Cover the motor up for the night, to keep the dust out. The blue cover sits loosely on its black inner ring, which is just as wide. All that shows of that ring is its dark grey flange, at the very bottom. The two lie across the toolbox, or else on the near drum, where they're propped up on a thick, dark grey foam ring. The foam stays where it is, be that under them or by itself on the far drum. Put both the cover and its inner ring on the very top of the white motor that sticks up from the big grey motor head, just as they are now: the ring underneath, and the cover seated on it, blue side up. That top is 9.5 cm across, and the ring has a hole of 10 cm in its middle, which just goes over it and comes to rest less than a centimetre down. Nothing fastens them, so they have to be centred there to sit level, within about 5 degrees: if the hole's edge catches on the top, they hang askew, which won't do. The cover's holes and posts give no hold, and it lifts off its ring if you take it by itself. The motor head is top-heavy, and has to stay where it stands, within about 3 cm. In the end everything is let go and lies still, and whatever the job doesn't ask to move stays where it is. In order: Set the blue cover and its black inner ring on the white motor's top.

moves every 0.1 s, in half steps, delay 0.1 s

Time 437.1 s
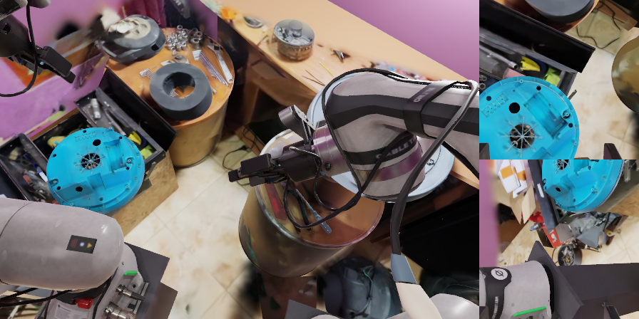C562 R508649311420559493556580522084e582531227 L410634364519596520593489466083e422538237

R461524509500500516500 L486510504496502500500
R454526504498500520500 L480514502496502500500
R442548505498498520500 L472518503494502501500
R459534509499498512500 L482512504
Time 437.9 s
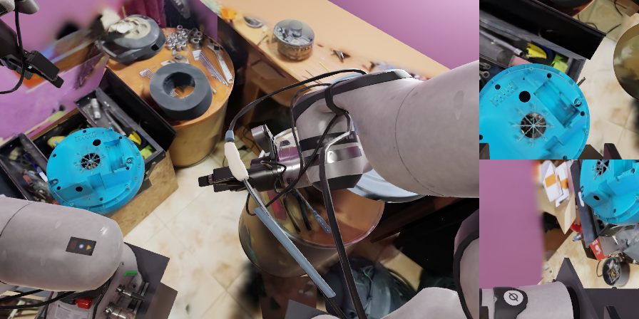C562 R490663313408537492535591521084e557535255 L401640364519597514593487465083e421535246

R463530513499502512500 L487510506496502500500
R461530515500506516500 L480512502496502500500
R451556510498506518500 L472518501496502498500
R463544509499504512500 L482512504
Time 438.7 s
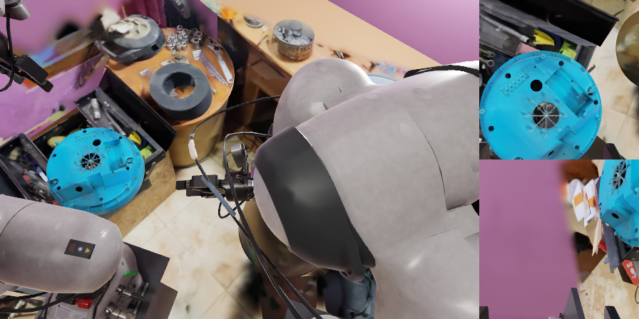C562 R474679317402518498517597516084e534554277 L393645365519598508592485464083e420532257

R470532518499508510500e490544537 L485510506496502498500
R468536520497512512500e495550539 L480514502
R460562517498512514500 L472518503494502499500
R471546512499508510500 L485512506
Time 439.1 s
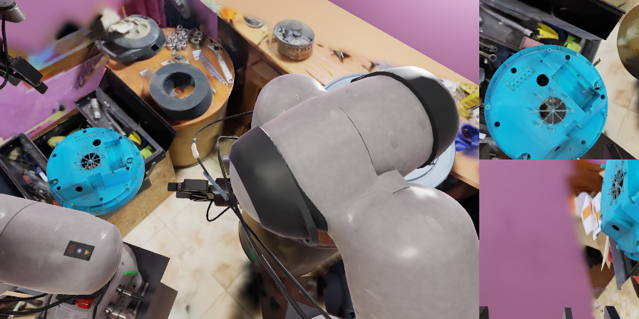C562 R468686319401511503511598514084e530564285 L389648366520598506592484463083e420532263

R472536518499510508500 L485510506496502500500
R471538524497514508500 L480514502496502498500
R462562521495514511500 L474518503496502498500
R475546511499510508500 L483512506
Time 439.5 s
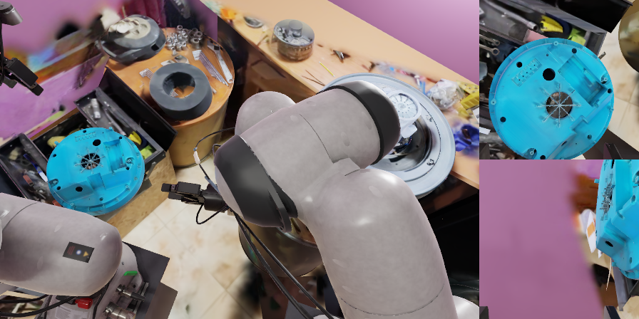C562 R461698323401503512505599511084e526578291 L384651366520598502591483463083e421531270

R478538519499512506500 L487510506496502500500
R475542525497516504500 L480514502
R464564522495518507500 L472518503494502499500
R475546513497510504500e502552518 L485512506
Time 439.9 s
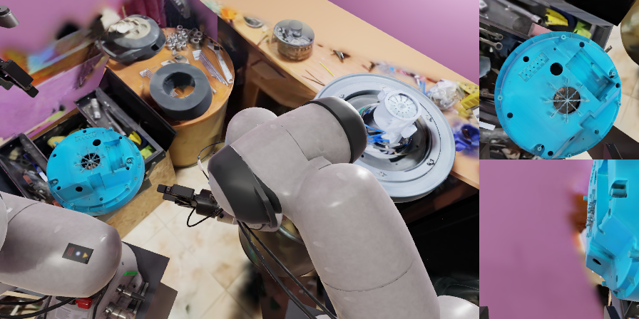C562 R455708326402499522501600508084e524590295 L380654367519598499591482462083e422531277

R480540521498512502500e508544515 L485510506496502498500
R482546530496516502500 L480512502496502498500
R469566524494520503500 L472518501
R475548511496512502500 L485512506496502500500
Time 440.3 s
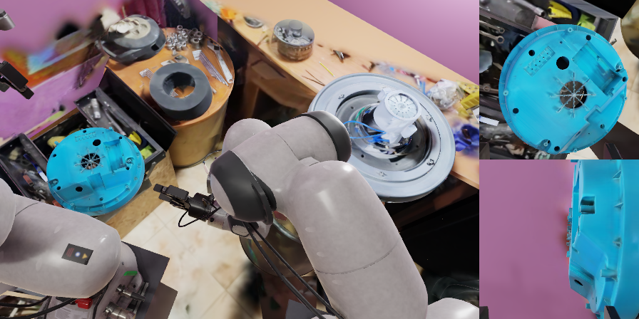C562 R451718331405498532499600505084e524600298 L376656368520598496590480462083e423532285

R482536518498512498500 L486510504
R485536526496514498500 L482510502496502498500
R482544518494514499500 L482512502
R485538512498510500500e518538512 L486510504
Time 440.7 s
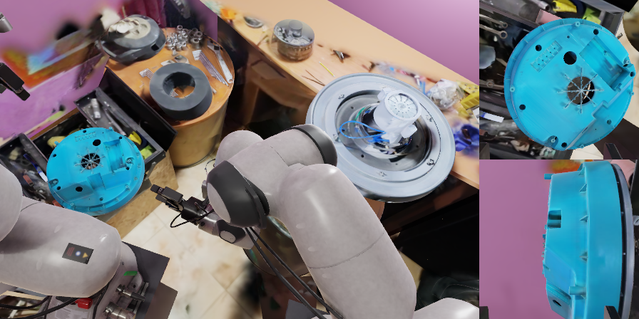C562 R447727334409499541500600502084e523609298 L372659368520598494590479461083e424533291

R492524513498508498500e526524515 L492504503
R494518513498508498500 L490504499498500500500
R493518507498506498500 L492504501
R489516505 L494506503
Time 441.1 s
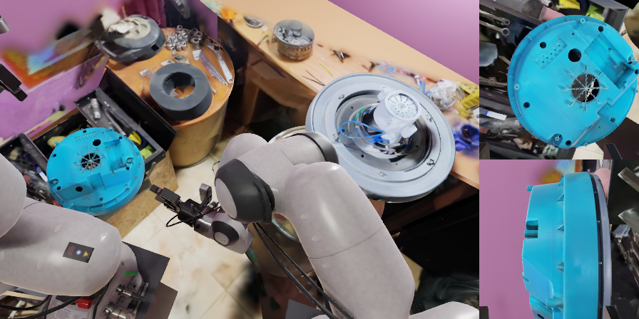C562 R445732336412500547501600501084e526614300 L370660368519598493590479462083e425534295

R491516505498504498500e517518508 L496504502
R497514508e526516513 L494504501498502498500
R497514508500506500500 L494504501
R497512506 L496504502
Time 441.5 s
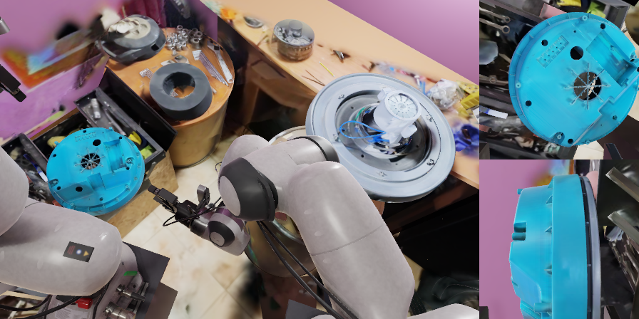C562 R444735338413502549502600500084e528617301 L369661368520598491590479461083e425535297

R492508497
R496502500e506500503
Re511498505
hold
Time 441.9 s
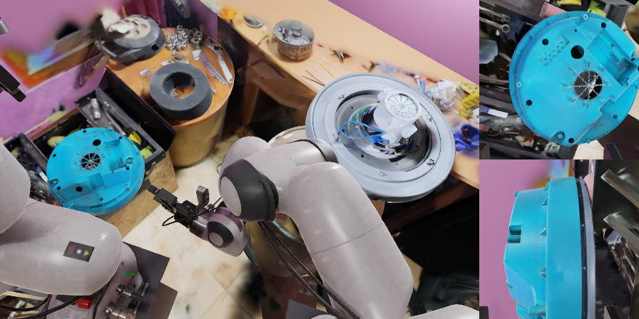C562 R443736338413501550501600500084e529619301 L369661369520598491590478461083e426535298

hold
hold
hold
hold
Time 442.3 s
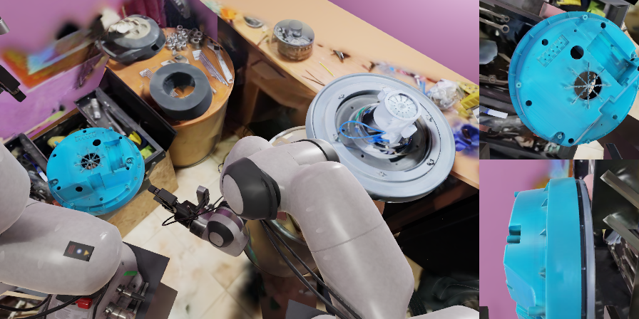C562 R443736338413501550501600500084e529619301 L369661369520598491589478461083e426535298

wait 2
R485506506500502500500
R469514510
R456518515500504500500
R458514515e499532494
R467510514e506526499
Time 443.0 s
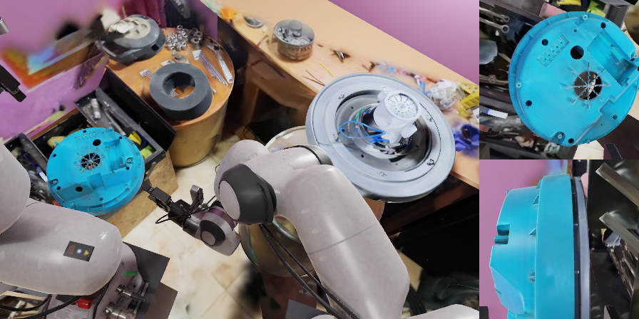C562 R437739340414501551501600500084e528623300 L369661369520598491589478461083e426535298

R478506517500502502500
R482504514
R478504505
R483502506
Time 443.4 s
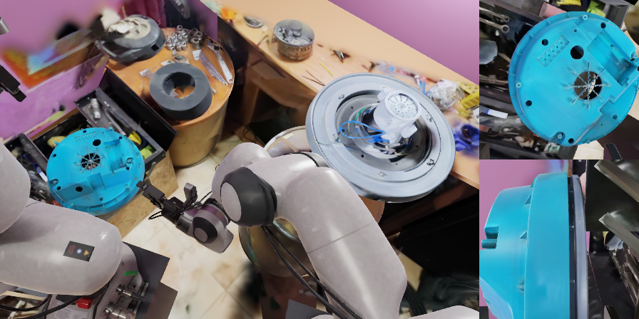C562 R432740343415500552500600500084e529627300 L369661369520598491589478461083e426535298

R489502507
R489502507e506510501
R487502506e506510501
R487500508
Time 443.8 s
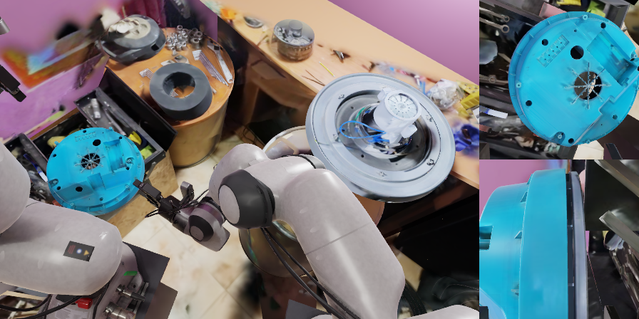C562 R429740344415500552500600500084e528628299 L369661369520598491589478461083e426535298

R493500505
R494502499
R498502498500500500460
R498500500500500500460
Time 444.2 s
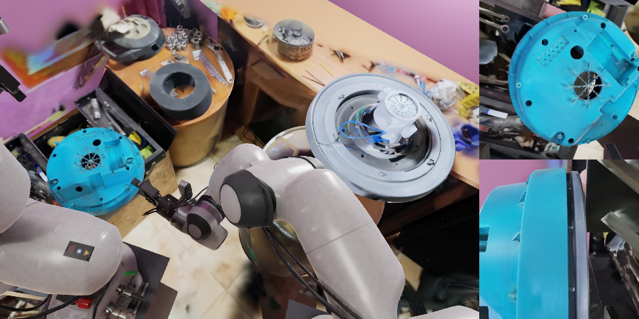C562 R428740345415500552500600500083e528629299 L369661369520598491589478461083e426535298

R498498500500500500460
R498500498500500500460
R500502498500500500460
R500502498500500500460
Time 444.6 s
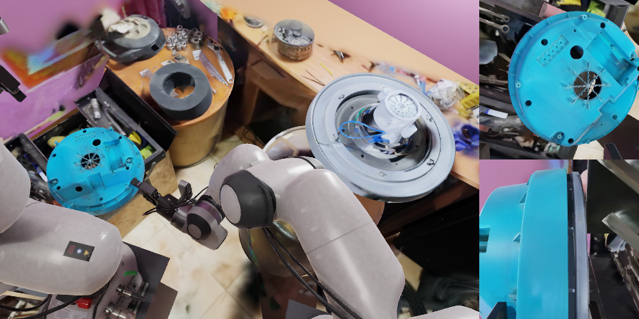C562 R428740345415500552500600500062e528629299 L369661369520598491589478461083e426535298

R500502498500500500460
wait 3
R505500491 L500510500498500496500
R512500484 L502522498497500492500
R523500477500502498490 L502536498496500486500
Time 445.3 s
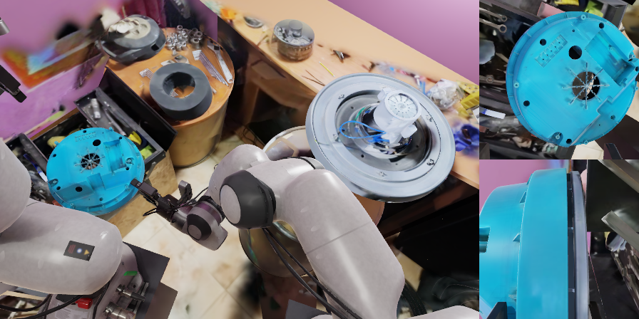C562 R428740345415500552500600500062e528629299 L369662369521597491589477461083e426535299

R533500474 L504542500496500482500
R543500469500504498490 L504552498493500479500
R546500462500504500490 L506560497491500477500
R548500460500506500490 L508566497491500475500
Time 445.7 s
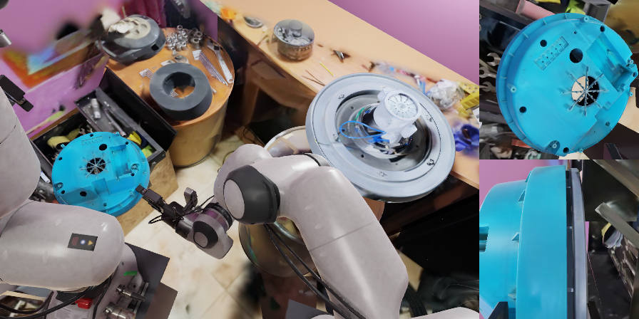C562 R434740338416500554500600500060e530627301 L371673367535593486585462463083e424543314

R546500462500506500490 L506566497493500473500
R531498476e524498511 L504540500496500482500
R531504476502504502490e521512508 L504540498494500483500
R535510472505504505490 L514546496493502479500
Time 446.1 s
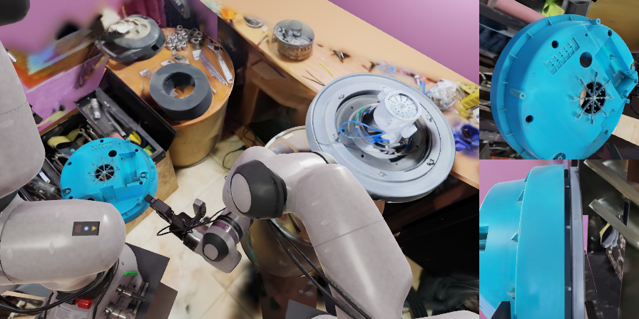C562 R442741332418499557500600501057e534628302 L372685366550584481577446465083e417555327

R531510472507504505490 L505548495494500483500
R529516474507502505460 L502550496494500483500
R529518476507500507460 L514542496493500479500
R528516479507500507460 L505542495494500483500
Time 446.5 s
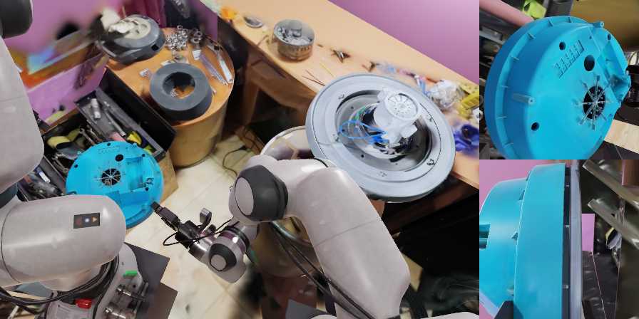C562 R447743326419493558495600505052e536633301 L375695364562575477568434468083e410566333

R526520479507500505460 L503552494494500483500
R518518484507498505460e484530482 L513542494491502479500
R513514488505498505460e479522480 L507542495494500483500
R510512487505500505490 L505550495494500483500
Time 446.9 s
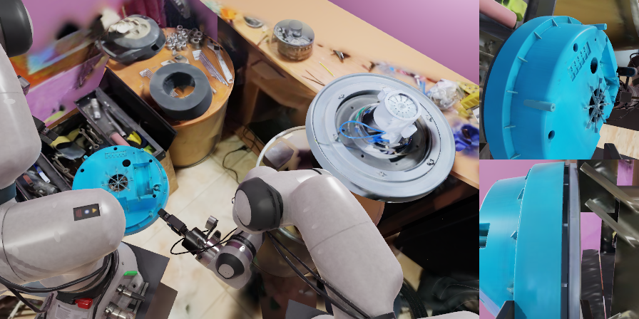C562 R452746322419486558490599510051e536641299 L378706362573563473557423472083e402580337

R507510491504500503490 L513542492491500479500
R509508495 L509540493492502483500
R508504497 L507550491494500483500
Re487496495 L513542492493500479500
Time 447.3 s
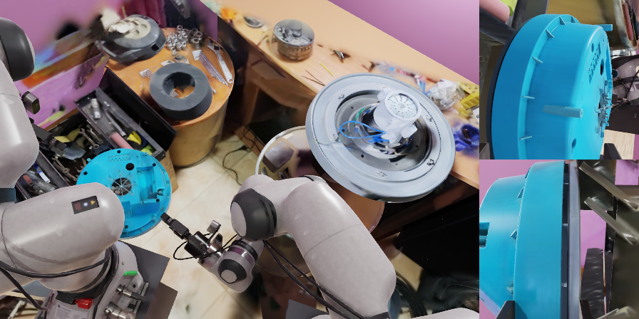C562 R454748320420483557488598512050e534645296 L381717360581551471545414475083e394596338

Re485494496 L509538493492500483500
L507542493494502487500
L508526497494502487500
L511532493492502487500
